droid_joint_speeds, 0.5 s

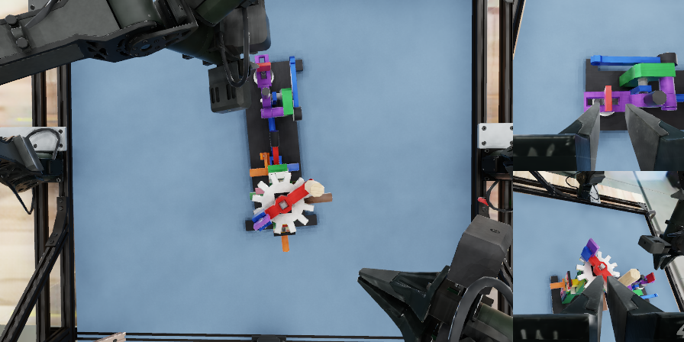R joints 34 93 111 -73 40 19, -112 -103 371, 29 74 -61, 94 -11 32, 3. L joints 26 110 91 -44 9 19, 178 27 153, 4 -50 -87, -100 -9 0, 20. Camera 4 2 697, -2 3 -100, 0 -100 -3

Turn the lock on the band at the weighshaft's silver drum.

[0.00, 0.00, 0.00, 0.00, 0.00, 0.00, 0.97, 0.01, -0.02, 0.06, -0.08, 0.01, 0.01, 0.74]
